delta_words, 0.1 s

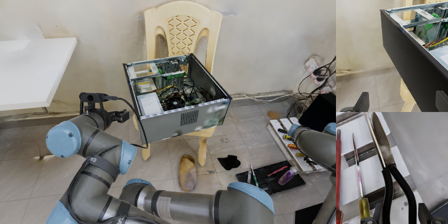R 938 1038 571, 20 98 -6, -29 0 -96, 50. L -210 498 483, 8 54 84, 100 -2 -8, 88. Camera 1167, 0 72 69, 100 0 0

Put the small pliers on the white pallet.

R down 3 near 1 tipaway 0 close 40
